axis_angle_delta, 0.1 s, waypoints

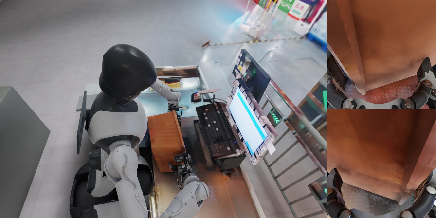R 295 -141 153, -15 93 -35, 99 17 1, 121. L 300 112 140, -28 -93 -25, -96 29 -2, 121. Camera 123 -588 1138, 12 65 -75, 99 -17 0

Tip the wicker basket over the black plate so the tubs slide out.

right position: 0.1 0.3 -0.3; rotation: 0.78 0.62 -0.11 1.0
left position: 0.0 -0.3 -0.2; rotation: -0.98 0.17 -0.09 1.9
